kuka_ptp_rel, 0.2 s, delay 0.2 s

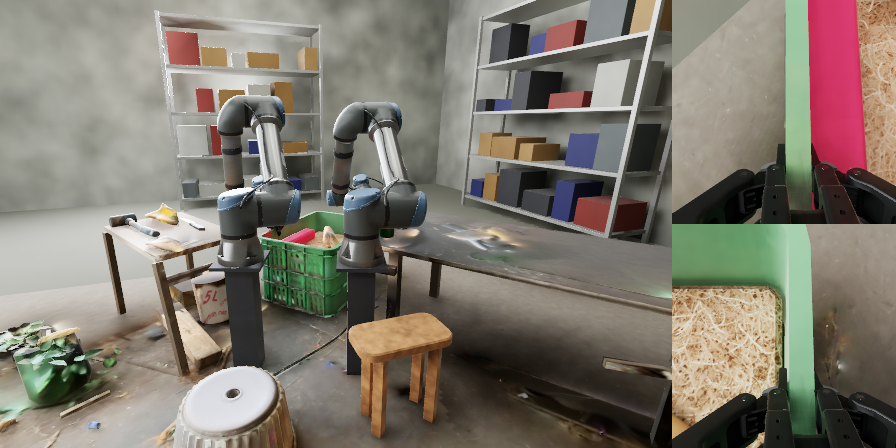R joints -80 -137 -106 -9 78 32, 688 -274 309, 33 -16 -93, -43 -90 0, 19. L joints -71 -133 -117 -4 75 40, 627 198 312, 34 -16 -93, -42 -91 0, 18. Camera -1091 -140 861, 96 2 -28, 2 -100 0

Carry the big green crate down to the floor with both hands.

R: PTP_REL {A1 0.00, A2 -0.41, A3 0.02, A4 0.40, A5 0.01, A6 0.00}
R: GRIP(0.0)
L: PTP_REL {A1 0.00, A2 -0.45, A3 0.08, A4 0.37, A5 0.00, A6 0.00}
L: GRIP(0.5)
